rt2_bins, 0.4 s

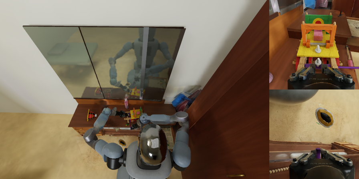R 362 131 64, -3 49 -87, -15 86 48, 12. L 539 180 74, 16 -83 -54, -98 -19 0, 16. Camera -124 76 1340, 66 2 -75, 3 -100 0

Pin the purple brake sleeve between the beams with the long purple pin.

0 133 129 128 128 128 128 255 129 129 128 128 128 129 255
